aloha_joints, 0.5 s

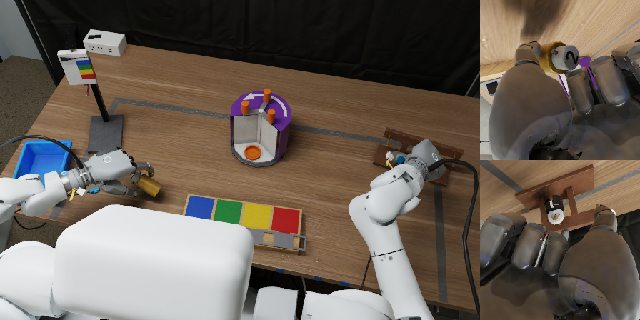R joints -54 -34 -9 -123 -39 -72 20, 583 -399 162, 58 20 -79, -36 93 -2, 53, tips -26 -125 246, -23 -191 247, -3 -139 141, 17 -141 135, 35 -148 125. L joints 72 65 8 -89 51 -37 27, 441 269 64, 29 -31 -91, 84 -36 40, 37, tips -62 142 224, -62 192 226, -30 149 127, -9 151 124, 10 157 116. Camera -168 -104 1093, 58 10 -81, 17 -98 0
[1.256, 1.131, 0.139, -1.550, 0.898, -0.646, 0.470, 0.39, -0.062, 0.142, 0.224, -0.062, 0.192, 0.226, -0.030, 0.149, 0.127, -0.009, 0.151, 0.124, 0.010, 0.157, 0.116, -0.950, -0.593, -0.150, -2.140, -0.682, -1.250, 0.345, 0.55, -0.026, -0.125, 0.246, -0.023, -0.191, 0.247, -0.003, -0.139, 0.141, 0.017, -0.141, 0.135, 0.035, -0.148, 0.125]

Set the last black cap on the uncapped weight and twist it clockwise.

[1.112, 1.140, 0.214, -1.571, 1.120, -0.670, 0.543, 0.00, -0.062, 0.142, 0.224, -0.062, 0.192, 0.226, -0.030, 0.149, 0.127, -0.009, 0.151, 0.124, 0.010, 0.157, 0.116, -0.965, -0.310, 0.039, -1.915, -0.684, -1.035, 0.101, 0.55, -0.026, -0.125, 0.246, -0.023, -0.191, 0.247, -0.003, -0.139, 0.141, 0.017, -0.141, 0.135, 0.035, -0.148, 0.125]
